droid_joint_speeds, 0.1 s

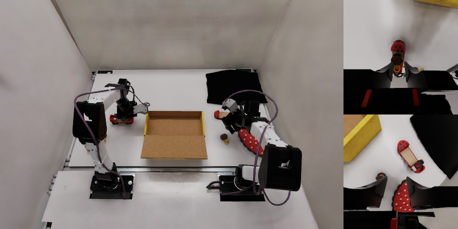R joints -5 71 36 -20 -23 -44, 293 -292 82, 58 32 -75, 66 -72 20, 56. L joints -6 107 76 -54 3 79, 356 288 63, 10 -6 -99, -99 -8 -9, 34. Camera -209 2 946, 54 2 -84, 1 -100 -2

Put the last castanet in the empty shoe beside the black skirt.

[0.20, -0.51, -0.60, 0.58, 0.25, 0.76, 0.35, 0.00, 0.00, 0.00, 0.00, 0.00, 0.00, 0.74]
